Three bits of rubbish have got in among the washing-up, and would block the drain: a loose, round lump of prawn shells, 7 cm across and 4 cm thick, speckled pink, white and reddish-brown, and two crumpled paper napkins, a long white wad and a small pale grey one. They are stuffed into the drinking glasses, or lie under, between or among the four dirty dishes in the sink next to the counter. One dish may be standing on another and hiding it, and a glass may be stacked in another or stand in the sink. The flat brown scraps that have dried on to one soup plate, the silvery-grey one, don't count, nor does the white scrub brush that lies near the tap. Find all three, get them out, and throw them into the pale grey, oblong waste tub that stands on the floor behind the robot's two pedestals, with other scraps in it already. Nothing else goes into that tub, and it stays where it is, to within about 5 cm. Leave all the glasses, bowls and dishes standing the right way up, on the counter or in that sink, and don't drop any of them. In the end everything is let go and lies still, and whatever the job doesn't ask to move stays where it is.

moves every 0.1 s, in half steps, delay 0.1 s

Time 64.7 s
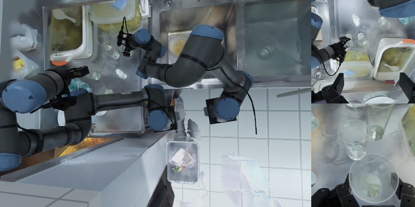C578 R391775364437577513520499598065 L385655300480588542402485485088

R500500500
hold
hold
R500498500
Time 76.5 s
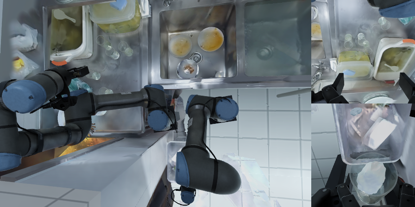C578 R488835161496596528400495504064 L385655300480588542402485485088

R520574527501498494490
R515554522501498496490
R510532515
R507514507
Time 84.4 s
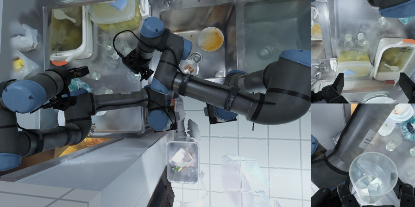C578 R429711303453581464427488567063 L385655300480588542402485485088

R333630559481510509490
R347646557481510509490
R367658554481510509490
R388664547483508509490
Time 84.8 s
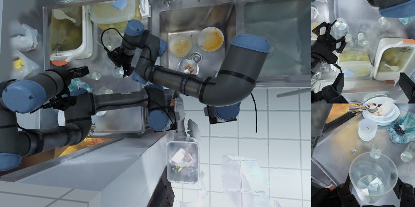C578 R399735314446573458432492573063 L385655300480588542402485485088

R413664539483508507490
R432656530485506506490
R453642523487506506490
R468618517489504506490
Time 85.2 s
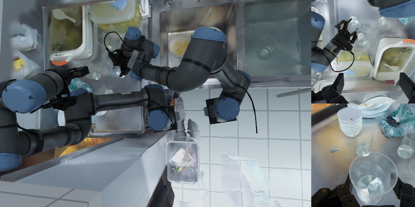C578 R383765321441566453436497577063 L385655300480588542402485485088

R481590511490504503490
R489556508
R496524503
R498504502
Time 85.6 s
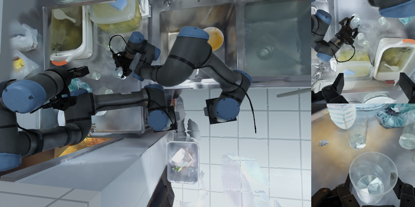C578 R379780322439562451438500578063 L385655300480588542402485485088

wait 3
R500502502
R500504502
R500506502
R498506500
R498506500
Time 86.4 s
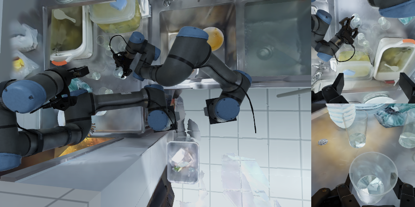C578 R379781323439562451438500578063 L385655300480588542402485485088

R498506500
R500506500
R500506500
R500506500
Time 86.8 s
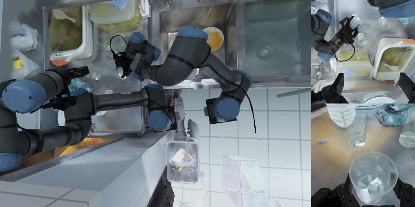C578 R379782323439562451438500578063 L385655300480588542402485485088

R500508500
R500500500
hold
R500498500
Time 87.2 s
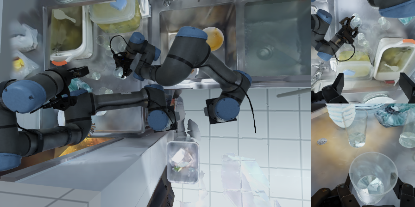C578 R379782323438562451438500578063 L385655300480588542402485485088

hold
hold
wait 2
R500498500500500502524
R500498500500500502524
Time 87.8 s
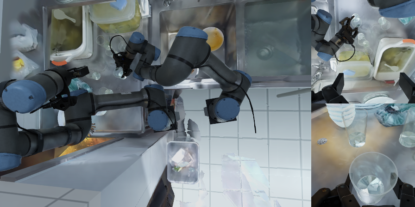C578 R379782323439562451438500578063 L385655300480588542402485485088

R500498500500500500524
R502502500500500498519
R518480513500500500506
R532458526
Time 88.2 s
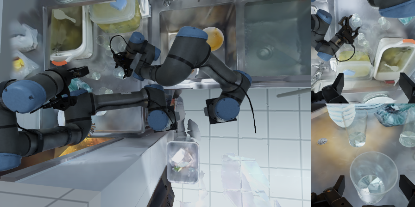C578 R380781323439562451438500578087 L385655300480588542402485485088

R555432544
R564424549
R544446536
R518478513
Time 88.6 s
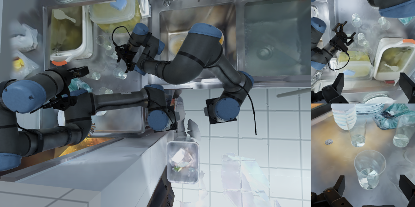C578 R389770330438562451438499578087 L385655300480588542402485485088

hold
hold
R514500502501502496500
R556496510502508490500
R615492515507518481500
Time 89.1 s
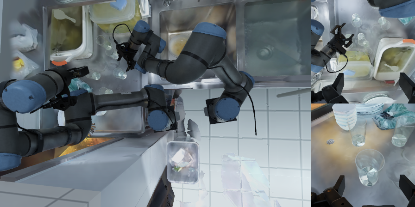C578 R391768331439563452438500579087 L385655300480588542402485485088

R670490517508526473500
R708498510511530466500
R722508499511530466500
R715518490511528468500
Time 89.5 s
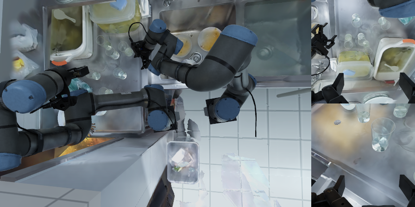C578 R423767333445576465452505588087 L385655300480588542402485485088

R680522485508522474500
R620518488505514481500
R554510494501506492500
R514504498
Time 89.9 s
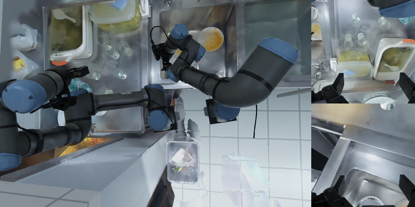C578 R452770331453585476464506593087 L385655300480588542402485485088

hold
hold
hold
R503508506500502498500
R506526525495506493500
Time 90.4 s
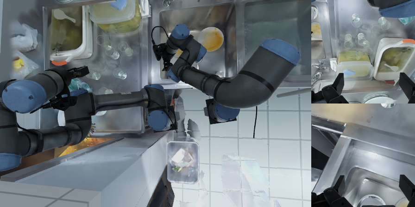C578 R453771331453585476465507593087 L385655300480588542402485485088

R514554553490514487500
R524582581483522480500
R539610597476528475500
R557634611472532472500
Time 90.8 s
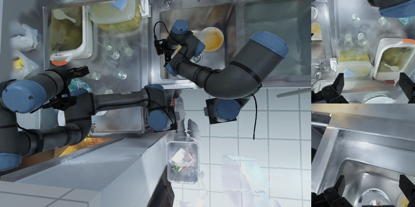C578 R456782341459587474475517595087 L385655300480588542402485485088

R575658612467536470500
R595676607463538471500
R611690595461540471500
R624694575460538474500
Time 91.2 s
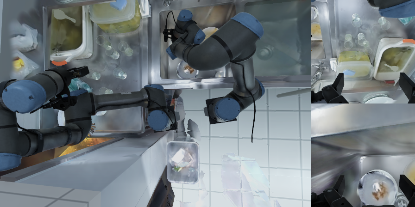C578 R471811361468587463502539592087 L385655300480588542402485485088

R631690551462536475500
R630680531462534477500
R621664512467532481500
R603638499470526486500
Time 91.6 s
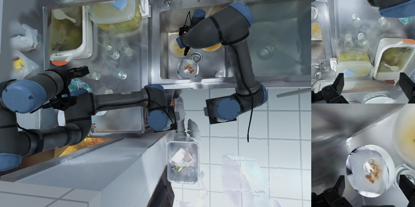C578 R494845371471581450529558576087 L385655300480588542402485485088

R579604490478520491500
R547564491485512494500
R519528495493506497500
R504508499
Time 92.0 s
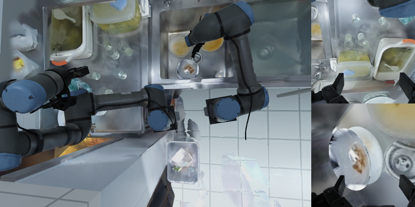C578 R507862369469576443541565564087 L385655300480588542402485485088

hold
hold
hold
R500500500500500500460
R500500500500500500460
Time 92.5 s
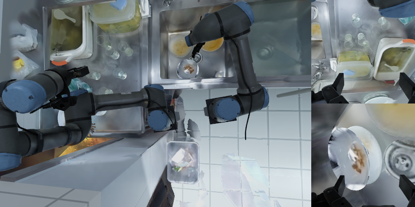C578 R507863369469576443541565564087 L385655300480588542402485485088

R500500500500500500460
R500498500500500500461
R500498500500500500476
R500498500500500500485
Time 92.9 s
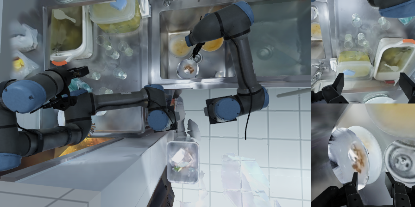C578 R507863369469576443541565564042 L385655300480588542402485485088

R500500500500500500495
hold
hold
R495514491502500500500
R479548469506500501500
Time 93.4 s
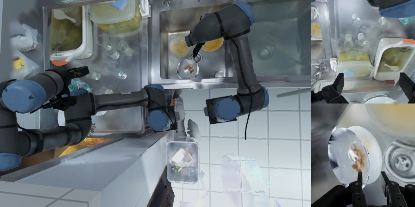C578 R507863369469576443541565564032 L385655300480588542402485485088

R468576448509498503500
R470570448507498503500
R485536470
R495510491
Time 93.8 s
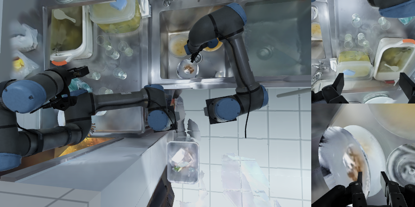C578 R503874362468578446540563567032 L385655300480588542402485485088

hold
hold
hold
R500502498500500500468
R500502498500500500468
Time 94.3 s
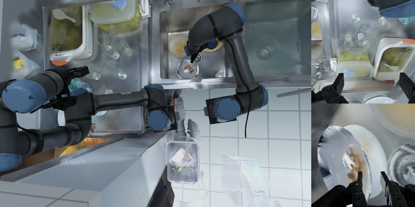C578 R503874361468578446540563567031 L385655300480588542402485485088

R500500500500500500469
R500500498500500500485
R500500498500500500495
R500500500500500500495
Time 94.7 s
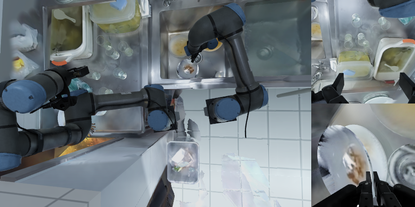C578 R503874361468578446540563567006 L385655300480588542402485485088

R500490500500500500495
R498482500
R498466500
R498456502
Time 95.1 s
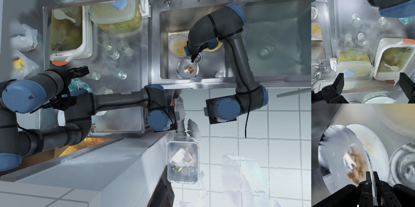C578 R503873361468578446540563567006 L385655300480588542402485485088

R498444502
R498436502
R507426517504492501495
R517418534506482501495
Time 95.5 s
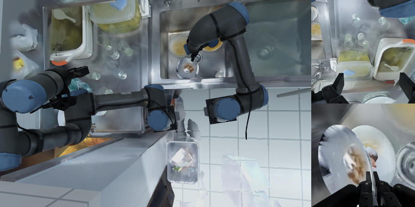C578 R503863361468578446540563567006 L385655300480588542402485485088

R525420547509474503495
R530422552509470505495
R532428550509468505495
R532430550509468505495
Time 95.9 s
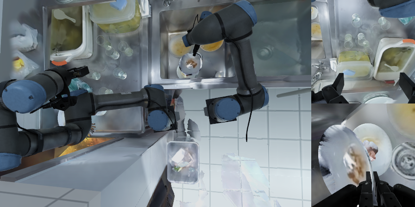C578 R507849368476580445527560575006 L385655300480588542402485485088

R519456532505482503495
R509480517502494502495
R501498504
hold
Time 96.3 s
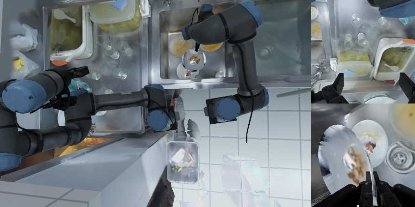C578 R510842373481581444518559579006 L385655300480588542402485485088

hold
R504508497502492500495
R514534486504474497495
R528568470505448495495
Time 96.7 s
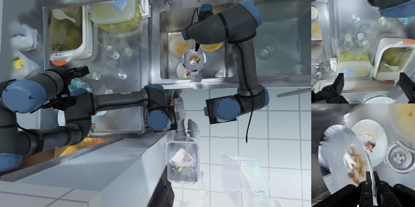C578 R511843373483581444515558580006 L385655300480588542402485485088

R542596455505424493495
R554606454503408491495
R560602457499400492495
R562590467495400491495
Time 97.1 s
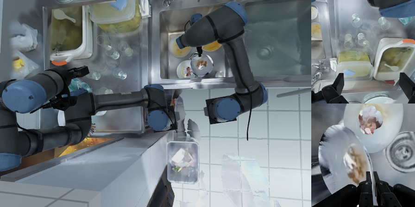C578 R519860367513583446478556580006 L385655300480588542402485485088

R557574475491408491495
R544556485489426492495
R529534492491454493495
R514514496495480497495
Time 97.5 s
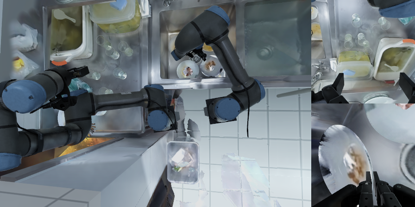C578 R528872363544579458443561555006 L385655300480588542402485485088

R504504499
hold
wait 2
R500520500
R500556500
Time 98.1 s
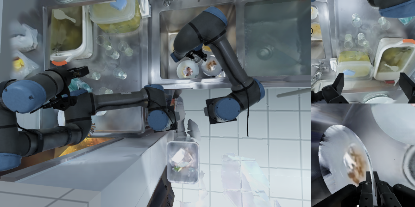C578 R529874363547578459441563551006 L385655300480588542402485485088

R500570500
R502544498
R500512498
hold
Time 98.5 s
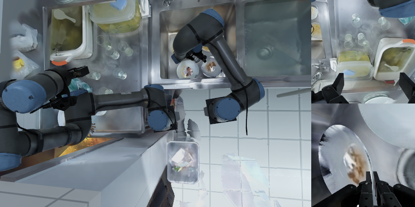C578 R529883363547578459441563551006 L385655300480588542402485485088

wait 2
R500502500
R500504500
R500506500
R500506500
R500506500
R500506500
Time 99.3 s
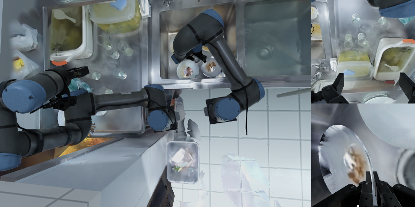C578 R529883363547578459441563551006 L385655300480588542402485485088

R500506500
R500506500
R500506500
R500506500
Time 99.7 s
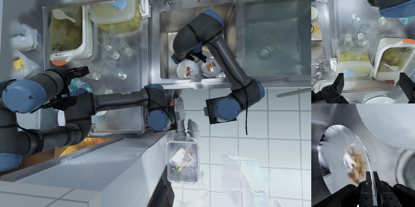C578 R529884363547578459441563551006 L385655300480588542402485485088

R500500500
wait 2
R500496502
hold
R488478512500500500540
R477460522500500500540
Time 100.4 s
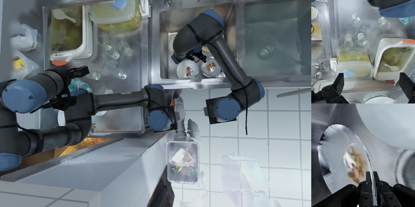C578 R529884363548578459441563551006 L385655300480588542402485485088

R459434536500500500540
R452422544500500500540
R451412538505502509540
R455410527509504517540
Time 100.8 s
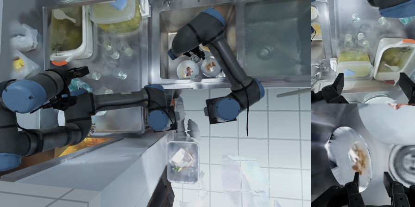C578 R522872369547578459441563551049 L385655300480588542402485485088

R461410512512506527533
R463414508510506529520
R478446503507504521508
R490476503503502508500
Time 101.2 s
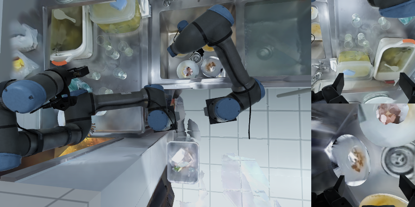C578 R515857371533587463434550557087 L385655300480588542402485485088

hold
hold
hold
hold
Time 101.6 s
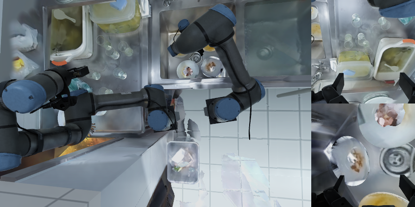C578 R514855371532587463434548557087 L386655300480588542402485485088

R495510493499500504500
R482532474494504517500
R464562451491510534500
R449580431487514550500
R440580420486514559500
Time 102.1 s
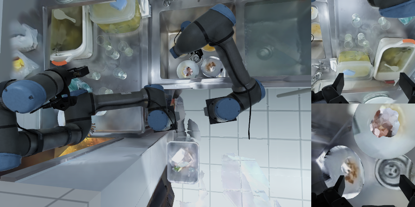C578 R509862366518590459430541558087 L386655300480588542402485485088

R436564421487512563500
R441544428490512558500
R453524444495510549500
R472512462496506531500
